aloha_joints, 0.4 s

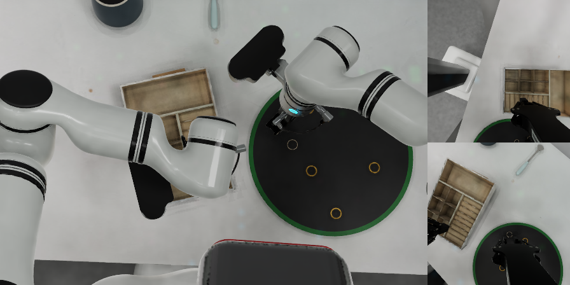R joints 67 114 47 45 62 -69 -179, 337 -48 31, 1 2 -100, 75 -66 -1, 24. L joints -63 -104 -29 -96 -52 84 -25, 240 97 63, 11 3 -99, 93 36 11, 1. Camera 76 50 1067, 20 2 -98, 10 -99 0
[-1.104, -1.816, -0.502, -1.683, -0.903, 1.471, -0.444, 0.02, 1.173, 1.985, 0.816, 0.783, 1.084, -1.212, -3.129, 0.39]

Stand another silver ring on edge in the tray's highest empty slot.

[-1.123, -1.854, -0.469, -1.658, -0.871, 1.473, -0.442, 0.00, 1.241, 2.037, 0.838, 0.633, 1.109, -1.206, -3.183, 0.38]
